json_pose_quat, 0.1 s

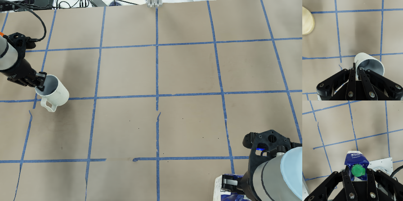R 207 -211 193, 0 0 -100, -18 -98 0, 52. L 544 400 114, 0 -3 -100, -6 -100 3, 7. Camera 181 -31 782, 41 6 -91, 0 -100 -7
{"right": {"position": [0.207, -0.211, 0.193], "rotation": [0.001, -0.996, 0.091, -0.001], "gripper": 0.052}, "left": {"position": [0.544, 0.400, 0.114], "rotation": [0.017, 0.999, -0.029, 0.001], "gripper": 0.007}}

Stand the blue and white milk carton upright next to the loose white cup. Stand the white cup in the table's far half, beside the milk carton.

{"right": {"position": [0.207, -0.211, 0.198], "rotation": [0.001, -0.996, 0.090, -0.002], "gripper": 0.013}, "left": {"rotation": [0.016, 0.999, -0.029, 0.001], "gripper": 0.000}}
